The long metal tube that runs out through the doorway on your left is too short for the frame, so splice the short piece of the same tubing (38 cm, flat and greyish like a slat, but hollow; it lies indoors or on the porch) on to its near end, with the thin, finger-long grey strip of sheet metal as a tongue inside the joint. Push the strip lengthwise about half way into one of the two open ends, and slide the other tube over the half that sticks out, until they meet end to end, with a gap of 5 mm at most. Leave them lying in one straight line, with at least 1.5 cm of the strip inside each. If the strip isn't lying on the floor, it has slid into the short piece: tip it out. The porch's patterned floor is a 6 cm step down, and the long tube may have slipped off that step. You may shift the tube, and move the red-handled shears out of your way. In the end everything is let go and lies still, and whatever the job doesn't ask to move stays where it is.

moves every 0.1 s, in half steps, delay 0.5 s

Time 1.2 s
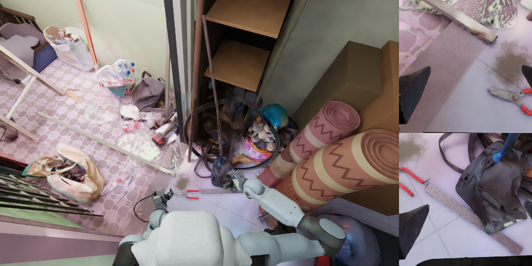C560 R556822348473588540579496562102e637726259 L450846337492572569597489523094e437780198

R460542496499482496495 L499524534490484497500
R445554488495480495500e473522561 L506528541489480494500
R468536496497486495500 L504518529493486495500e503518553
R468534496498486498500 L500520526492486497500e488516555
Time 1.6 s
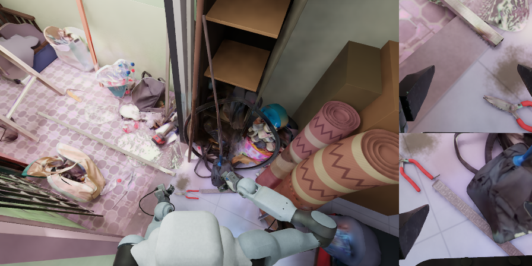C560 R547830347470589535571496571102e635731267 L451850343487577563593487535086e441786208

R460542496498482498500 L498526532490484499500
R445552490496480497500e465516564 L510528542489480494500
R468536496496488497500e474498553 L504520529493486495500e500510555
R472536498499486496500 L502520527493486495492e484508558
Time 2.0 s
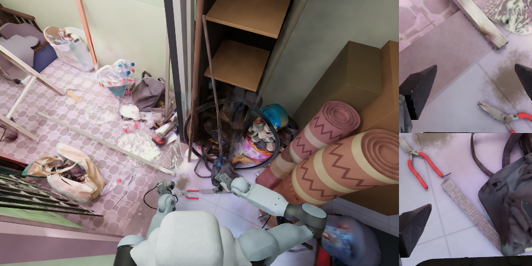C560 R538839345469590529560496580097e630736277 L452855350483582555587486547082e446791221

R462544497499482496500 L496526532490482499492
R447552491497478495500 L506528543489480494495
R470536496497488495500e464496554 L504520527493486495500e494502558
R470534498497488495500e461488559 L499520524492486497500e480500560
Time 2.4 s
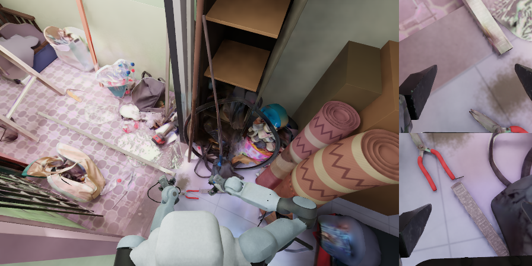C560 R529846344466591524551496586097e624739285 L453860356480586547581487558082e448793232

R464544499499482494500 L498526530488484498500
R449552493499478496500 L506528543489480494500
R470536496498486498500 L504518529493486495500e492494559
R472536498496486497500e453494548 L499522522490486497492e480490560
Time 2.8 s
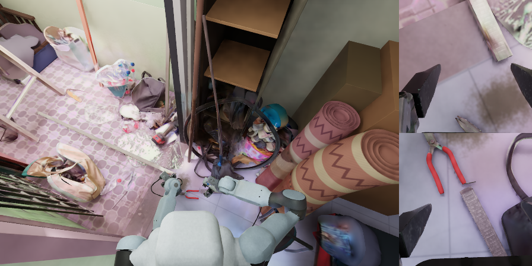C560 R520854342466592518540497591097e617742295 L453865362478589539572489568075e450794245

R462544499497482495500e435494558 L496526530490484499492
R452550495499478494500 L502528541488482496494
R474536498499488496500 L505520525490486497500e493482562
R478532499499490496495 L501518520492488497500e482482558
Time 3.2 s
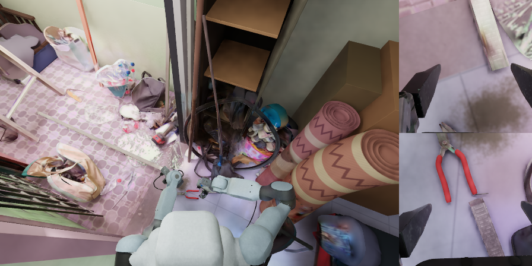C560 R512862341466593513528497596097e607743305 L454870367477593530564491577075e450793258

R476534499499488496495e447498533 L495518522492488499500
R469532494498488498500e443496534 L499518522492488499500
R482528499501490496500 L503514519494490497500e491478549
R488522502498492498500 L502512514494492497500e480480544
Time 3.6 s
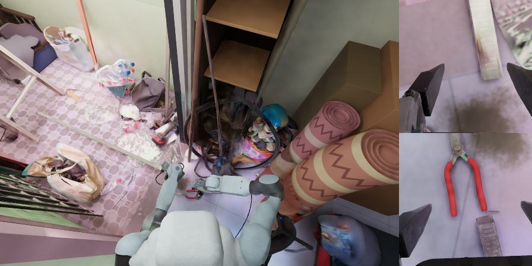C560 R503870340467594507517498599097e596743314 L454874373477595520554495584067e449790271

R488516498498494498500 L490508513
R492514501500496498500 L496506512498496500495
R492514497500496498500e474492515 L501508506498496500495
R494512497498496500500e473488516 L503504506498496500500e482484528
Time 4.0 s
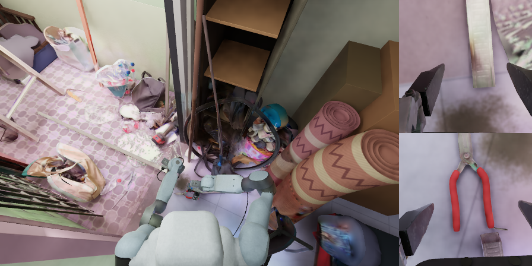C560 R498876340468595504509499600093e588744318 L455878377478597514547498588067e448786280

R498510502500494498500 L503504506498496498500e476484527
R499510504 L490502511
R494508499 L497504508498498502500
R494508499500498500500 L501504504
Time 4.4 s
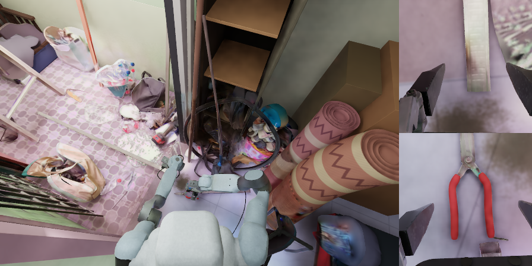C560 R495878339468595502506500600093e583745320 L453879379477597511544500590063e446784286

R496504497 L503500505e488490514
R500502498e491496505 Le485494508
Re493494505 L494498503
hold
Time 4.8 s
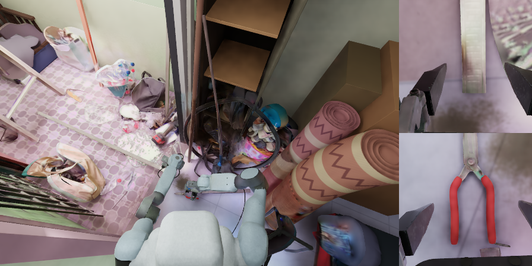C560 R494880339469595502503499600093e579744322 L453880380477597509542501591062e444781290

hold
hold
hold
hold
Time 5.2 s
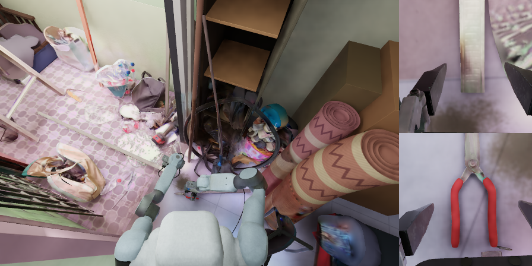C560 R493880339469595501503500600093e578744322 L454881380478597509542502591062e443780292

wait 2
R498530500498500500491 L496518499500498498489
R496560497498500500491 L494534497500498498489
R503552494500500498493 L493528493498498500492
R509532495 L499522494498500502493
R504518503 L502522502500500500495e496488518
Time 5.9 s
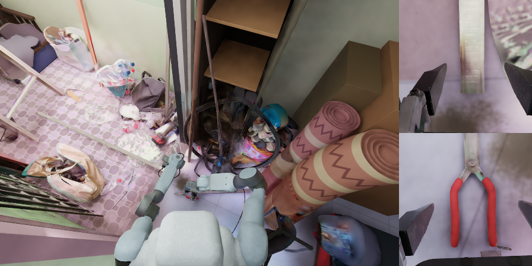C560 R494880339469595501503500600093e577745322 L454881380477597509542502591062e443780292

R502512502 L500520498500500500495e490488515
R502506498 L486510500
R500502498498500500460 L492504501
R500504498498500500460
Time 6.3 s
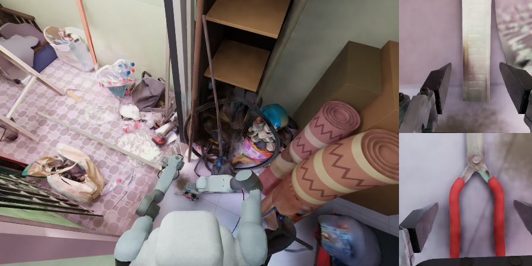C560 R493888339469595501502500600084e574749321 L453886380478597509541501591050e444779293

R502504498500500500460e505508493 L500500500500500500460
R502502498500502500460e507510493 L500500500500500500460
R492490483500502500460 L500500500500500500466e486492510
R480478469500500500460 L500500500500500500469e484490512
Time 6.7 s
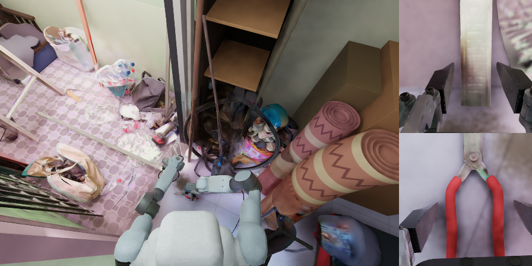C560 R493890339469595501502500600074e573750320 L453889380478597509541501591046e443778295

R459478450 L480496501500502502469
R449482446 L468490500500500500469
R446492438 L454490500
R445498432 L450494499502502500490
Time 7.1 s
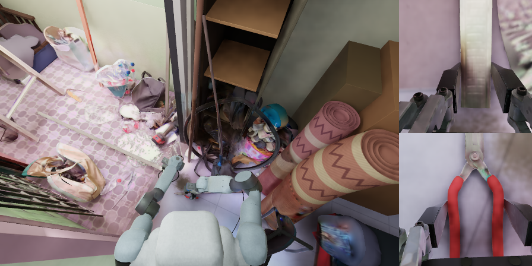C560 R493890339470595502503499600063e573751320 L454889380479597509541501591032e442778295

R460498452 L464498497
R465502459 L462502497
R465506461 L452500499501502496490e452490497
R463510459e470516496 L441502500e448490497
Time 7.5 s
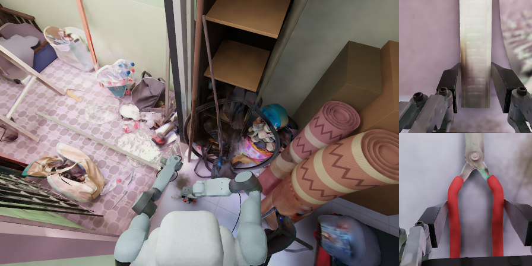C560 R485887329470595502503499600063e573752319 L448888380478597509542501591032e438778295

R472512466e472510498 L441504500502502500490
R488512486 L467506502
R497510495 L478510497
R498506500500500500518 L492508497
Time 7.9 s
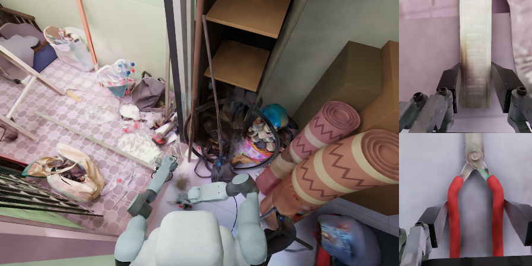C560 R478888320470595502503499600063e569755318 L439888379479597510543500590032e431778293

R498502500500500500518 L496506497
R500502498498500500516 L498504500500500500514
R500502498498500500505 L500502500500500500513
R517478506500500498500 L502502498498500500511
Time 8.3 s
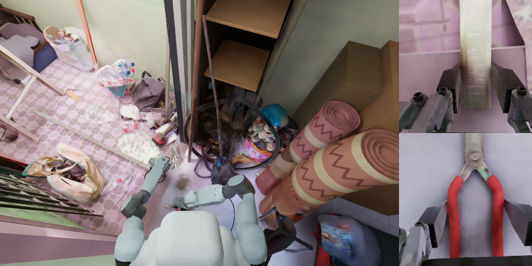C560 R475890316469595501503500600063e566757317 L430889380478597512544499590032e426777292

R533452511501500496500 L504502499
R528454514 L504500499e489492507
R534470517500500498495e519458523 L511486493498502500500e482494499
R556484518499500496495e521454521 L516468490498504502500
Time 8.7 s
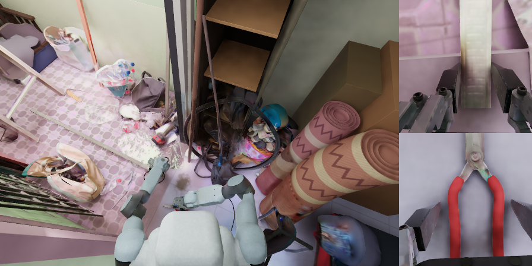C560 R474890316469595501502500600079e566757317 L429890380478597512544499590036e426777292

R575490529501498492500 L528462490498504502500
R575492527501498492495 L545474480494510503500
R570492522499498494495 L554484473489516505500
R571494524499498494500 L563490468487518504500
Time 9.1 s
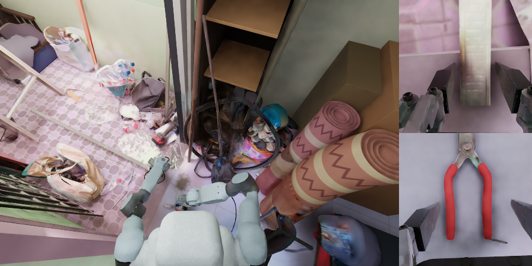C560 R479883317471596501503500600079e571752320 L430889379478597511544500590043e425776293

R546496519e508466513 L543494480492512503500
R546496517501500496500e504464515 L544496476492514503500
R558494518501498494500 L549494464489520507500
R575494527499498492500 L570494459489524507500e513498510
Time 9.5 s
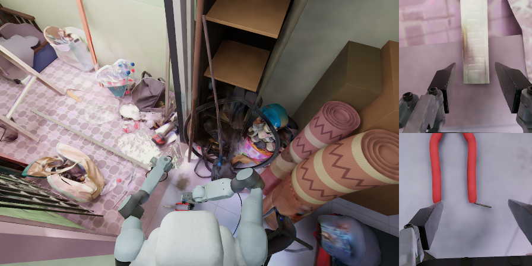C560 R493881322475597501502500600073e576744323 L435883376476597509548504587043e423776291

R573494526499498494492 L569496455489526505500e507498505
R573494528501500494492 L559494456491526505500
R571494524501500492494 L557494455493526505500
R570494522499498494495e511464506 L560496450493528505500
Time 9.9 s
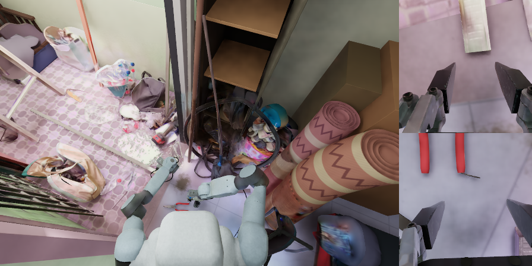C560 R505880327479598501501500600071e580737324 L445881370472596504559513580043e426777292

R567492524499498494500e509464507 L560496446495528503500
R571494528501500492500 L554496449496526501500e490496501
R567494528501500494500 L552498445496528501500e484494502
R569496524499500494500 L543494450499532504500
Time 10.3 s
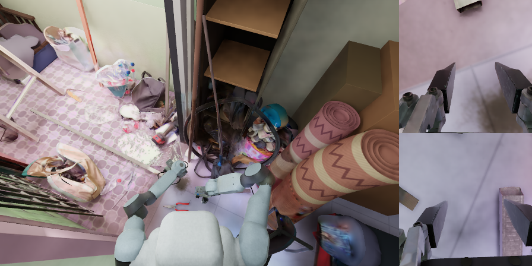C560 R518879331483598500501500600064e584732325 L455880363469595504569519569043e428778292

R559496522501500494500 L541496451498526502500
R556496522501500494493 L540500443498526502500
R556496520499498494493 L540500443500532502500
R550496521501500494495 L538502445498526500500e485492504
